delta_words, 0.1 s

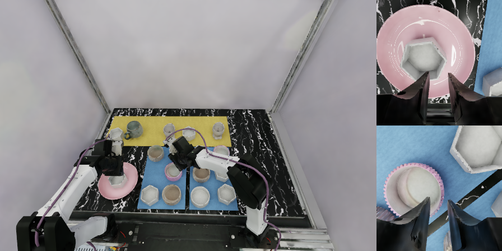R -65 822 435, -45 80 40, 66 0 75, 24. L -351 779 374, 1 89 45, 100 0 -2, 24. Camera 885, -2 76 65, 100 2 0

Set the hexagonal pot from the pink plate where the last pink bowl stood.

R right 22 up 58 near 16 tipaway 2 cw 2 tipleft 1 open 1 L right 0 tipaway 0 close 1
